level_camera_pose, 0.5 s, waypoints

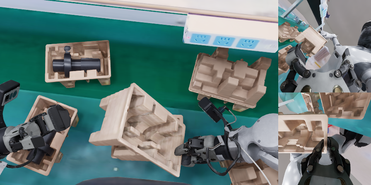R 101 767 88, -76 64 -2, 62 73 -30, 10. L -167 612 127, 94 -28 20, -12 -82 -56, 120. Camera 1042, 0 95 31, 100 0 0
R525692272424564498562573470010 L458653282594472520488418444120

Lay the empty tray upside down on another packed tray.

R512681269402519507514588455003 L464649284587458527495439421121
